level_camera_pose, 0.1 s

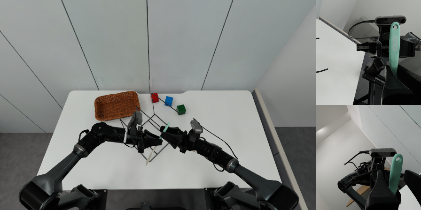R 34 634 295, -90 -34 26, -2 63 78, 43. L 13 662 271, 97 23 -5, 11 -60 -79, 13. Camera 1067, 1 83 55, 100 -2 0
R508659324410466526498563578043 L503665318597523495511440421013

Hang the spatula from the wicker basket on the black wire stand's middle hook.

R508659324410466525498563578034 L503665318597524495511440421009
